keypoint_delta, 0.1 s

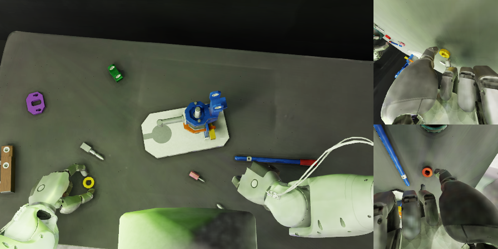R 175 1002 128, 20 97 16, 64 -1 -76, 44, tips -54 -63 201, -52 -116 200, -29 -73 101, -9 -77 96, 10 -85 87. L -268 1038 144, 46 87 19, -45 4 89, 40, tips -48 72 197, -47 120 196, -23 80 98, -2 81 92, 15 86 84. Camera 1053, 0 96 28, 100 0 0

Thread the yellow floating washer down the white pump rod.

R500500500497500504503500497t500499500i500501500m500500500r500500500 L500502501502499496498500504t500501500i500500500m500500500
